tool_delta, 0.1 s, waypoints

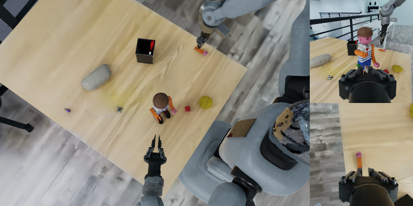R 217 1275 592, -5 100 -5, -64 -7 -76, 18. L -6 1138 114, 8 38 92, 100 0 -8, 13. Camera 1356, -1 97 22, 100 1 0

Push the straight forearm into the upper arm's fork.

R501492509504501492501 L500500500501501500499
